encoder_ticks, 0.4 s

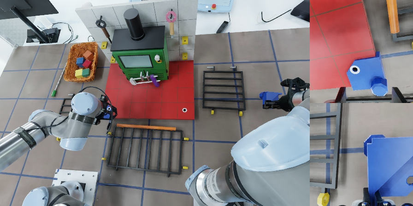R joints 40 -76 118 -130 -69 -48, 483 -587 70, 23 26 -94, 1 -96 -27, 8. L joints -106 -88 -128 -45 109 90, 416 212 151, 24 28 -93, -95 25 -17, 63. Camera 160 -198 895, 37 18 -91, 7 -98 -16
2508,1183,3396,564,1266,1496,8,846,1050,596,1537,3285,3075,63

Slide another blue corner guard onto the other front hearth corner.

2524,1155,3264,949,1320,1216,0,651,1021,460,2024,3375,3339,62
